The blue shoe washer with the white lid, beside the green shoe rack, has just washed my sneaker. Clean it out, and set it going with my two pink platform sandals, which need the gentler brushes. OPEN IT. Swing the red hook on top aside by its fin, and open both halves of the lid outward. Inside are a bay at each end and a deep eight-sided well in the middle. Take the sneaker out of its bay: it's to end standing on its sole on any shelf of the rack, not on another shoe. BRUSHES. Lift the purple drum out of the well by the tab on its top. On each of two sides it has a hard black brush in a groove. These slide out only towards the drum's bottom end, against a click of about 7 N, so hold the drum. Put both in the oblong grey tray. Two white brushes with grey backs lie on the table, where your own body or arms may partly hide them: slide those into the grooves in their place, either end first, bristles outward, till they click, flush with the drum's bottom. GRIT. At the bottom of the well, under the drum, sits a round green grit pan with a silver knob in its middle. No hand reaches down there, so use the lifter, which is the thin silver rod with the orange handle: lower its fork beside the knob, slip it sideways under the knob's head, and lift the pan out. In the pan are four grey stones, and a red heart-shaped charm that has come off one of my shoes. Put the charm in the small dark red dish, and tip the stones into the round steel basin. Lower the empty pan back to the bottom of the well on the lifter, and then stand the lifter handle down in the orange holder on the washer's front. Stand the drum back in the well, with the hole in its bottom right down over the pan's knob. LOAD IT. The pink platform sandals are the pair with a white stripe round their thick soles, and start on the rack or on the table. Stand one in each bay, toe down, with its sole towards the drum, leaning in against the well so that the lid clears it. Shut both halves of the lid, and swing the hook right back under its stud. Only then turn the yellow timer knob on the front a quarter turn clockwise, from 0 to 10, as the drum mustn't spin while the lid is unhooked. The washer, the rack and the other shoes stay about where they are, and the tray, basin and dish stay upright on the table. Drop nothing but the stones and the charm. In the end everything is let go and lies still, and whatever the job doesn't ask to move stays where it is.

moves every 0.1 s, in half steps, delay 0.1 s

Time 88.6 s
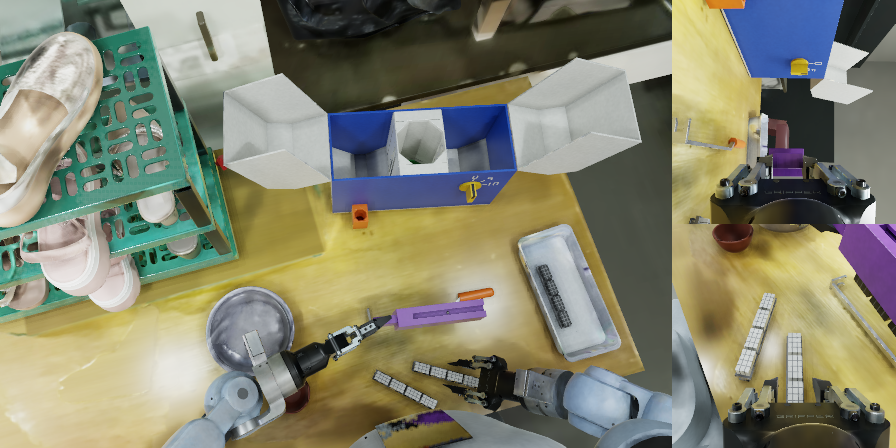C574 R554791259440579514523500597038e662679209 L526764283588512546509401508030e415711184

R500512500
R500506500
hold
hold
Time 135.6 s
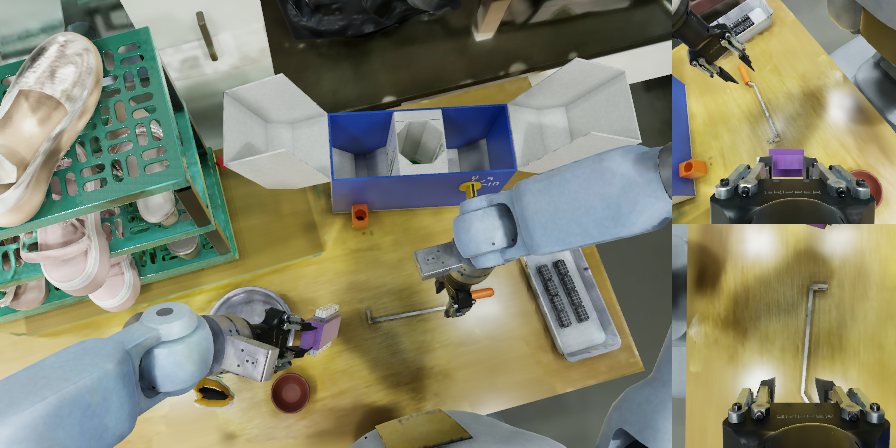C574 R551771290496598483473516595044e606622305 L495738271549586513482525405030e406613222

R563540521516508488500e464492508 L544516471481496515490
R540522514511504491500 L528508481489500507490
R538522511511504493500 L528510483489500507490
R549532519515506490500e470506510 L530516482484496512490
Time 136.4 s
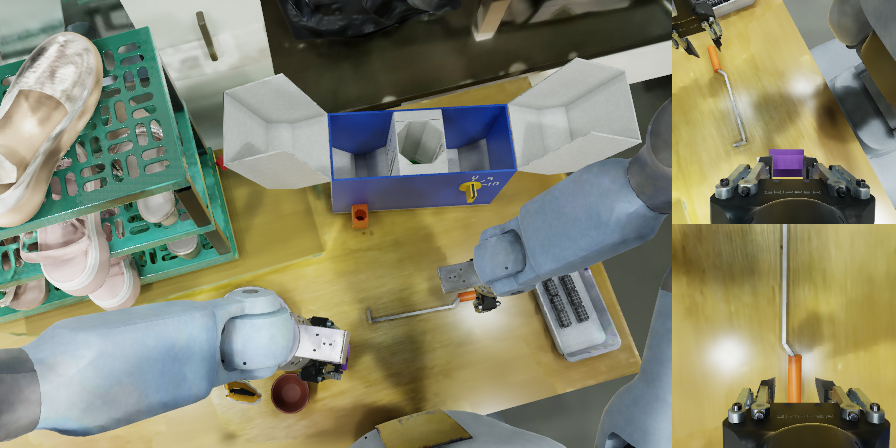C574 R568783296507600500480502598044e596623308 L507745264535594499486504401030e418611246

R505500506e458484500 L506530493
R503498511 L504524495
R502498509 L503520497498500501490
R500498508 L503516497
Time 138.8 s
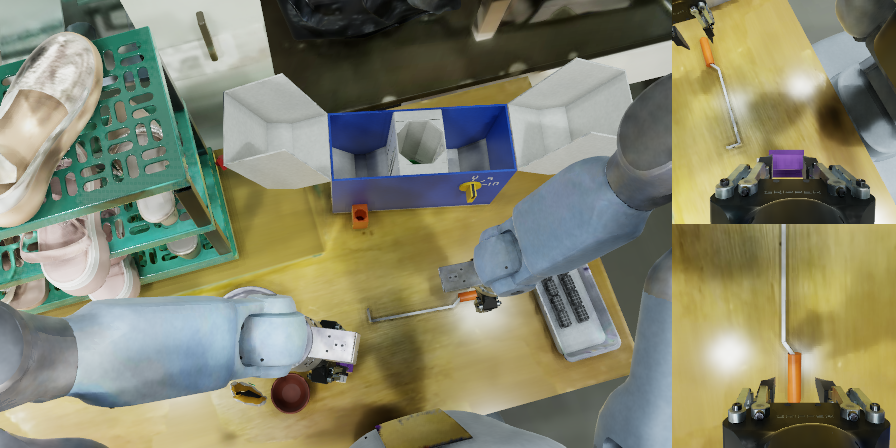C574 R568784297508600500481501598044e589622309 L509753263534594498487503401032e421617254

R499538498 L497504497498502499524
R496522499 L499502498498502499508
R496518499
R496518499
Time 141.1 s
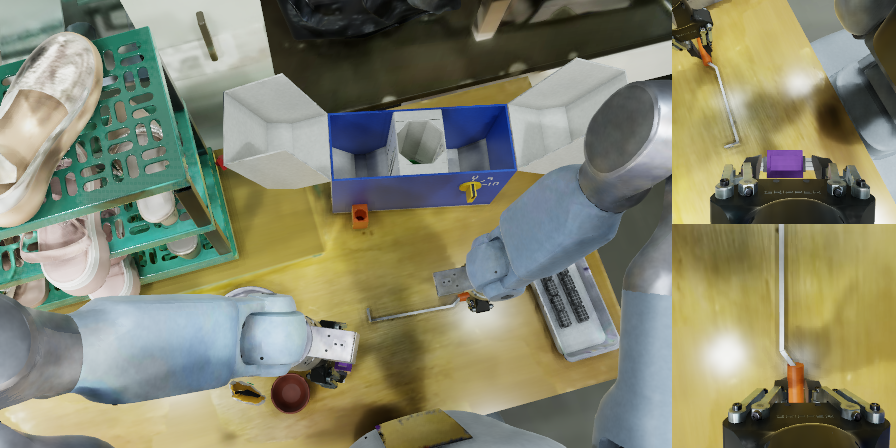C574 R568792297508600500480502598018e587628310 L507751262534594496486501401056e422613253

R501386525506480500490 L492404548506500502500
R505390531507466498490 L511424583508502502500
R505408531507468496490e511408449 L514452592508504502500e515486505
R505426526507474498490e520430454 L515468584506502500500e512500516
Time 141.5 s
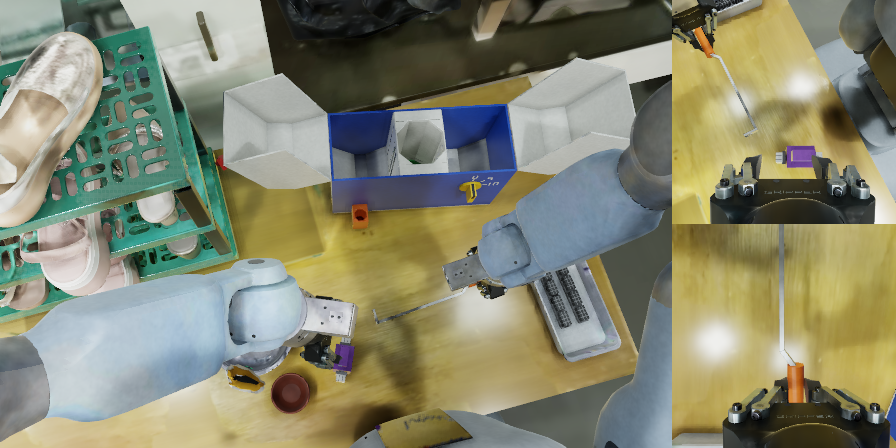C574 R568771303508599506461498592018e588609302 L507735275533595498485504401056e423604245

R502434521504478499490 L516476572504502499500
R504454516502486499490 L512484550
R503454518505484497490 L512488551506502502500
R505442518505478497490e526454455 L516488559506502502500
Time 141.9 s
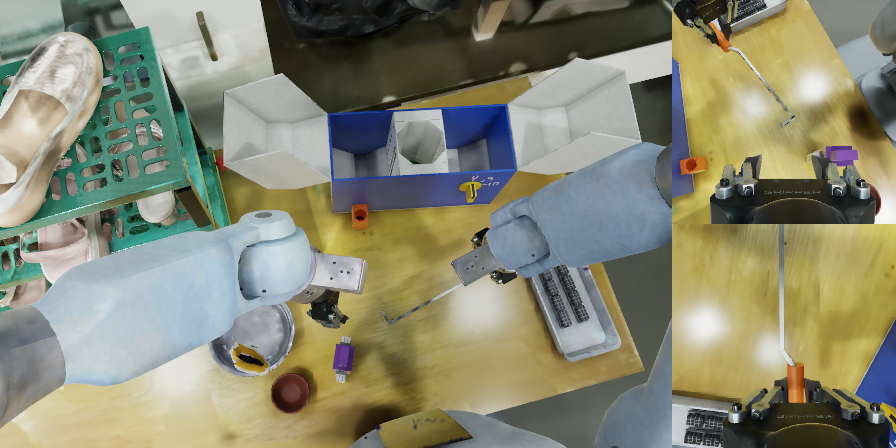C574 R569760307508599510449496586018e591598293 L510731286532595501484506402056e426604249

R503432524506476500490e539450447 L519484570508502500500
R499454516504486501490 L512490550506502500500e508510517
R502458515504486501490 L512494550506502500500e505512518
R504450516506480502490 L518494560509502498500
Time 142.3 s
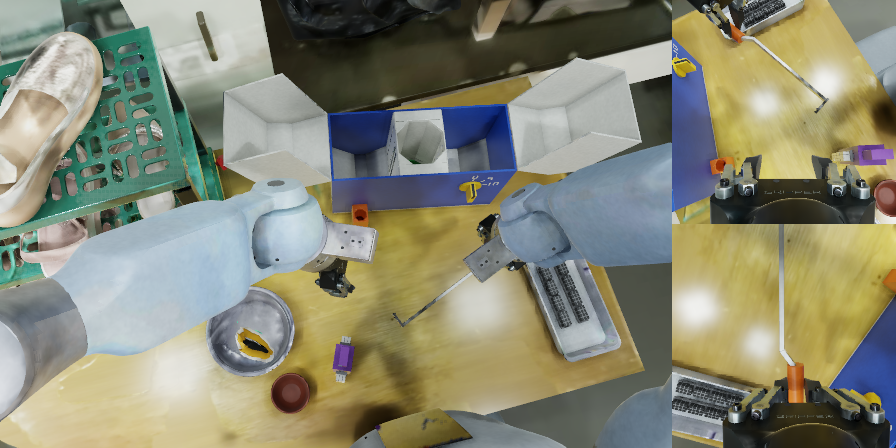C574 R569749311506599514437493577018e595589284 L512729298532595505483511402056e430604253

R504440520508478500490e535462444 L518490572511502499500
R503458511504486499490e532478462 L512494550508500500500
R499460510503486503490 L512494551508500500500
R500452513505478504490 L515494561511502499500
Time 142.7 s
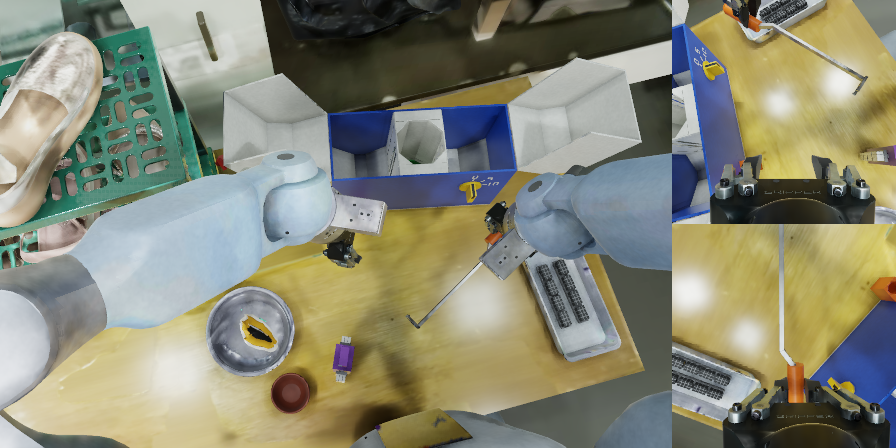C574 R569740314503598519427490567018e600583275 L515728310532594511482518403056e433605257

R504444520508478502490 L518492574513500498500
R505462512506486502490 L512494550509500498500
R503462511505486504490e533488460 L512494550509500498500e501522517
R501456511507482504490e542490450 L517492561511500499500e500528521
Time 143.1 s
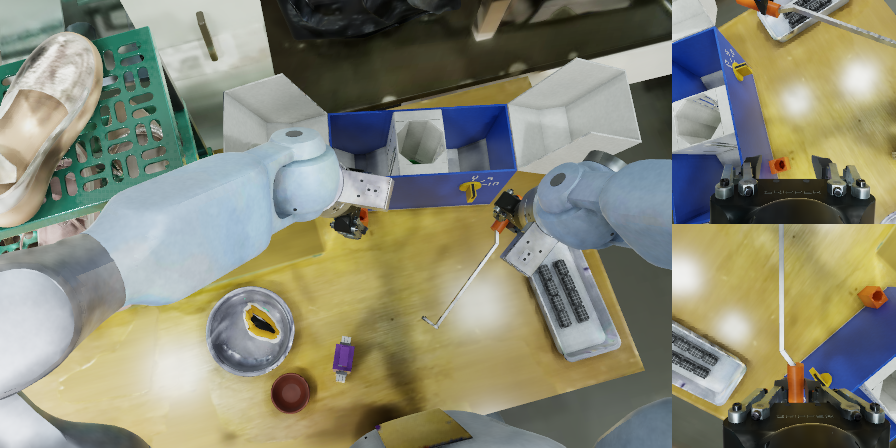C574 R569731317498597523418485556018e604579265 L518726322533593518482525405056e436607260

R501448519509480505490 L521492571511500497500
R502466509505486504490 L515494548507500498500
R503466511507488504490 L511492549509498498500
R500460515510482507490 L515490563511498497500
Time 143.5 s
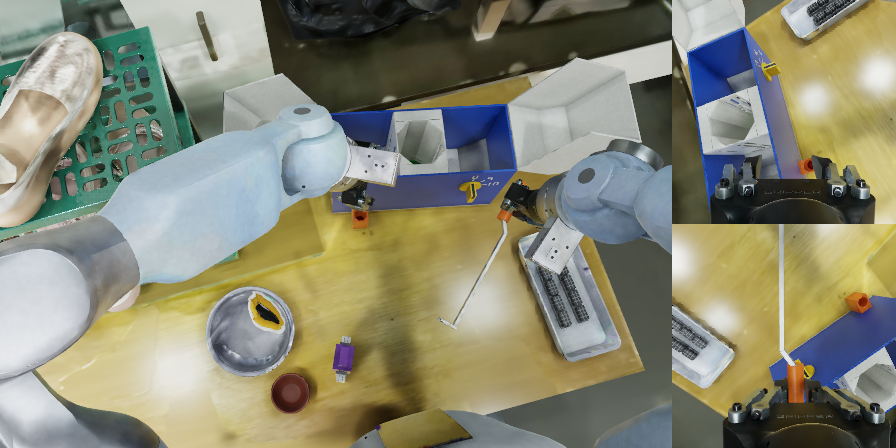C574 R570722320492596527412480544018e611577256 L521725334534591525483532407056e437611264

R497454516512480510490 L518488572514498496500e504530522
R500468508507488506490 L512492551509498497500e495530515
R499468510507488504490 L513490548507498496500
R498460514508482507490e545512459 L513488562511496497500
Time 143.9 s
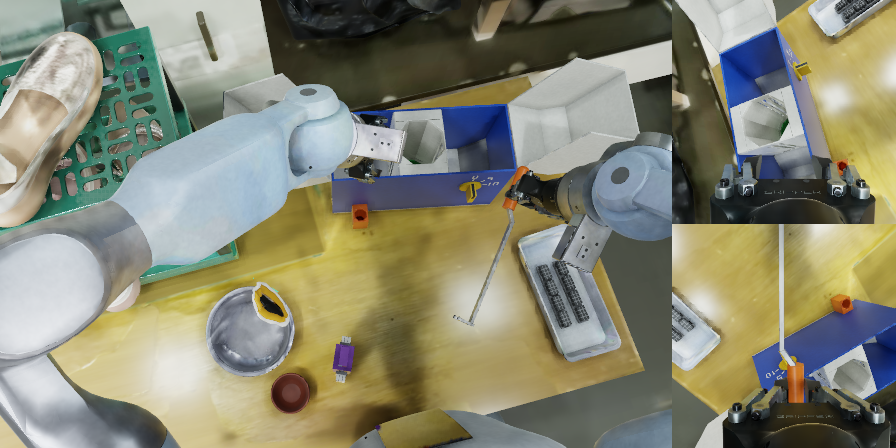C574 R569715323484594532409474531018e617578248 L523723345535588532485539409056e438615268

R499452518510480507490e555518454 L516484572513496498500
R501466517509488505490 L513490548507498498500e502528515
R497468516510488507490 L512488550507498496500e497534516
R495462515510482507490 L515486561510496495500
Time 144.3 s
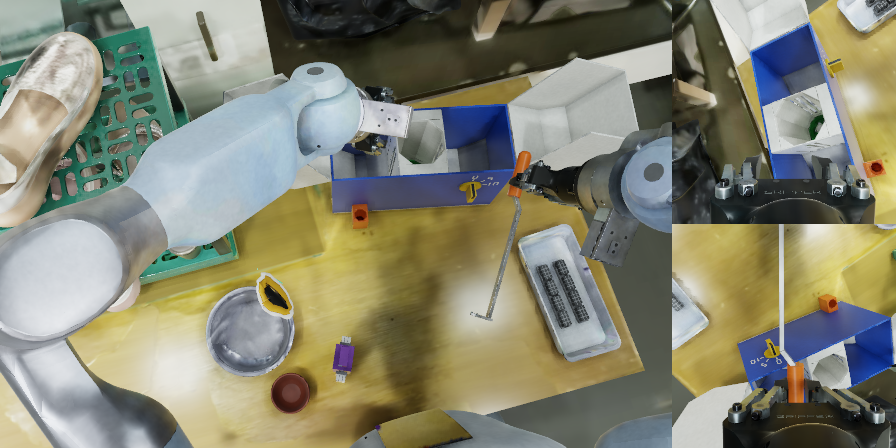C574 R569707325476591535407468518018e625580241 L526720357536585539487546412056e441619271

R496456520512482508490 L514482571512496495500
R497468518508490507490 L513488548509498497500
R496474513510492507490 L508488550509496498500
R495472515516486509490 L513486560509498497500e509536519
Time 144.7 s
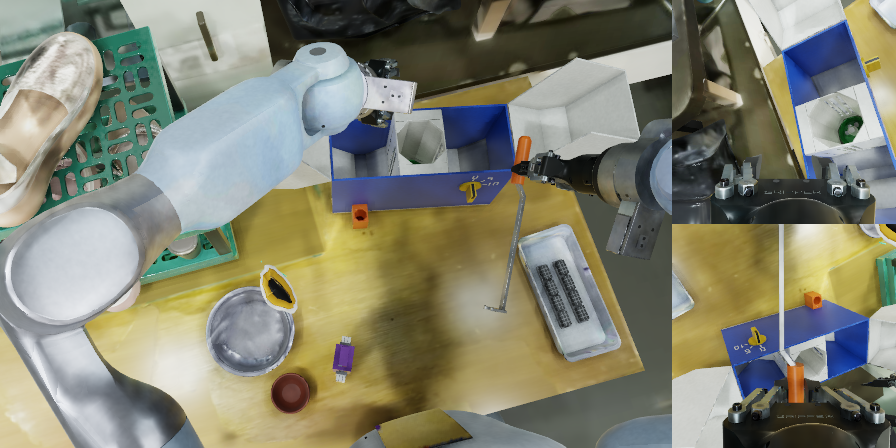C574 R568700329468586539407463505018e631583236 L528718369537581546490552415056e443623274

R494470515518486510490 L518482572512498495500e510544522
R493480508510492507490 L511492549507496496500
R490472514516486509490e543536481 L507496519
R487460523525478514490e559554478
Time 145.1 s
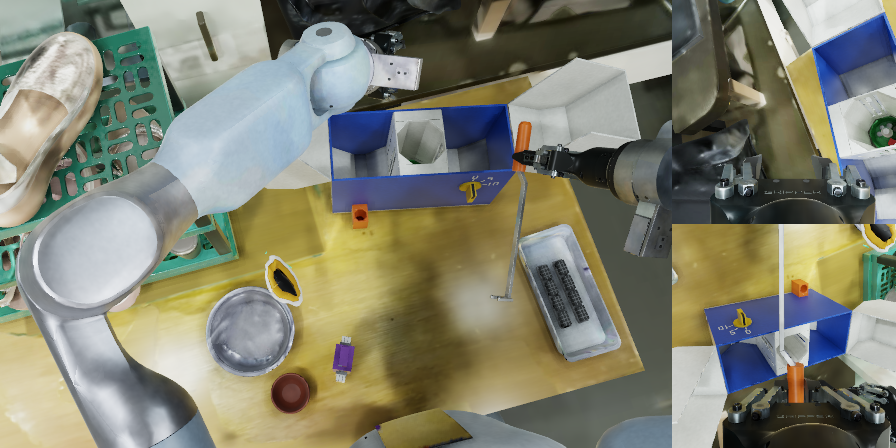C574 R566695332459579545409459491018e639589232 L531715379538577551492557419056e445628277

R483454528526478516490 Le491516502
R483458530526478516490 Le489520501
R480466532531484513490
R482472534536490513490
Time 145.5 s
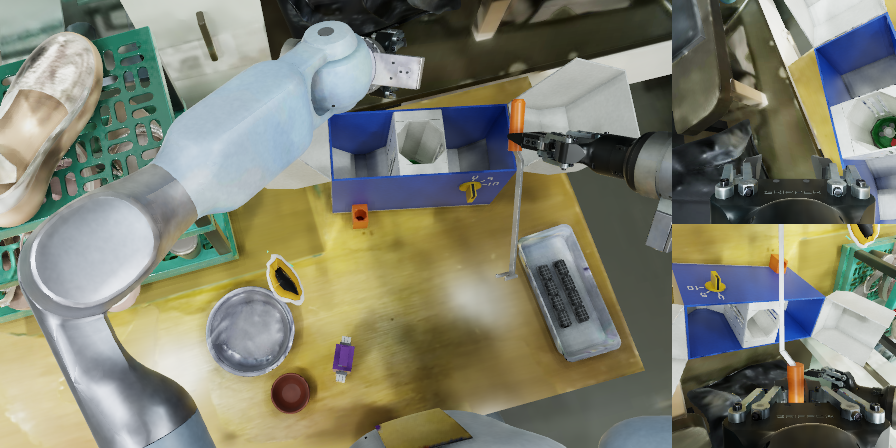C574 R563687338444564553417454468018e649600230 L531715379538577551492558419056e444630277

R472480525534488512490
R472486525534488512490
R469490526535490508490 Le489516501
R469496528536494506490 Le489518501
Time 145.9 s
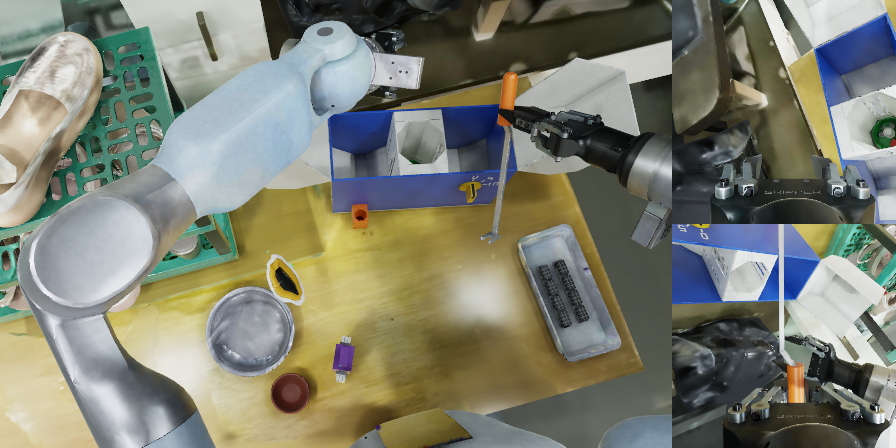C574 R557682345435544563424460449018e656610233 L531715379537577551492558419056e444631277

R465504527536496504490
R465512525535498502490
R463512527535500502490
R462510528537500503490
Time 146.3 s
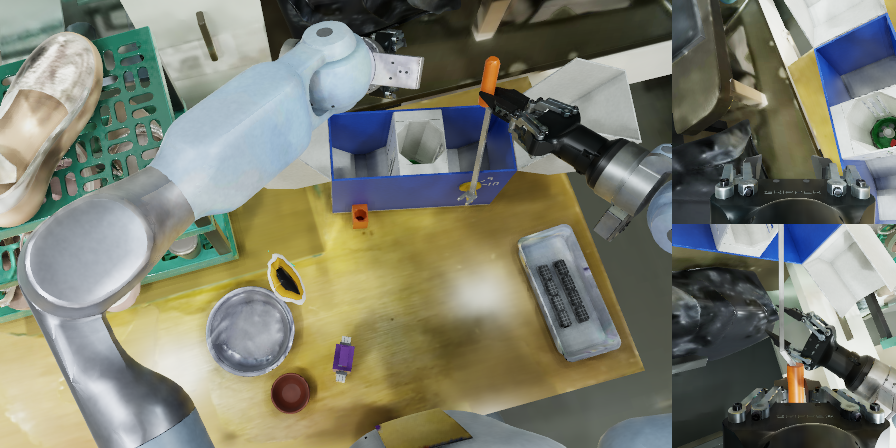C574 R551683352434524571425476438018e661626243 L531715379538577551492558419056e443633278

R462508528537500503490
R468508532537500503490 Le492516500
R472510531536500504490 Le491518502
R478514533536502504490
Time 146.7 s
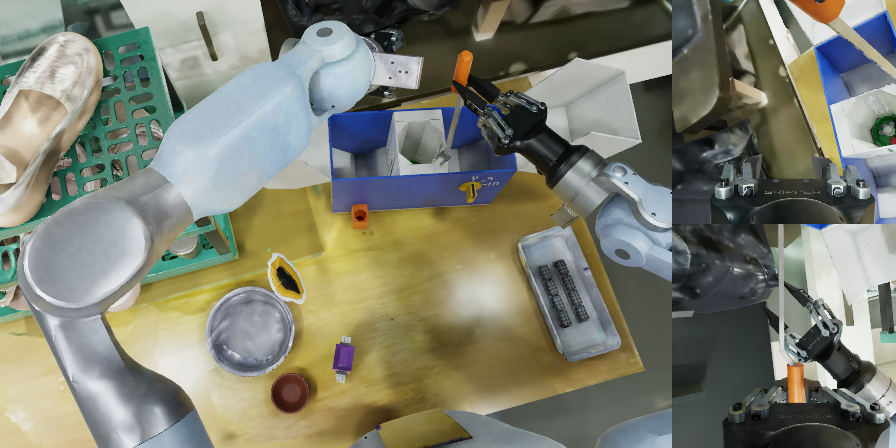C574 R543684358433502574426495433018e664656249 L531715379538577551492558419056e442634278

R486538525522502502490
R495562517508502502490
R497562512
R500564508
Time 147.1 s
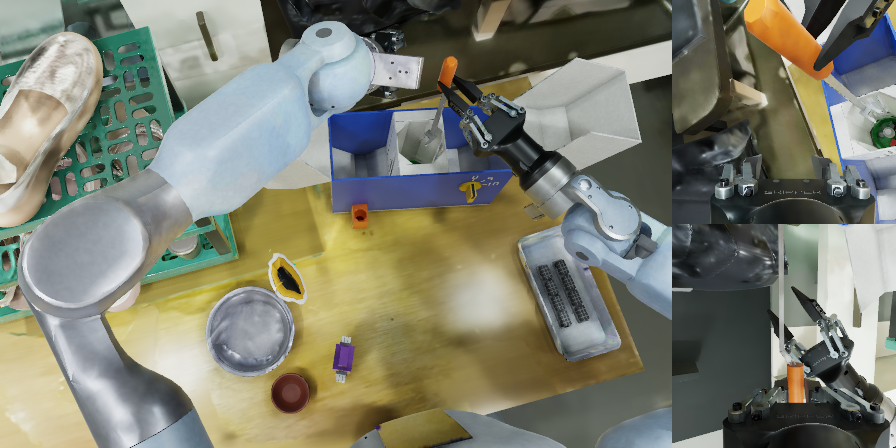C574 R540695361433494574426502433018e661682248 L531715379538577551492558419056e442635278

R504564507
R505570506 Le494512500
R505554504 Le494514500
R505546504
